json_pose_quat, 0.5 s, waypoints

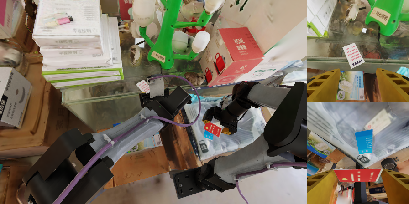R 183 -408 -12, -17 15 -97, -66 -75 0, 79. L 360 -147 69, 79 -3 -62, 1 -100 6, 62. Camera 95 -22 615, 37 -20 -91, -23 -97 12
{"right": {"position": [0.183, -0.408, -0.012], "rotation": [0.042, -0.930, 0.350, 0.106], "gripper": 0.079}, "left": {"position": [0.360, -0.147, 0.069], "rotation": [0.025, 0.899, 0.018, 0.436], "gripper": 0.062}}

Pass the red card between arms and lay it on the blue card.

{"right": {"position": [0.186, -0.430, -0.056], "rotation": [0.024, -0.956, 0.274, 0.100], "gripper": 0.074}, "left": {"position": [0.384, -0.144, 0.059], "rotation": [-0.084, 0.882, 0.157, 0.436]}}
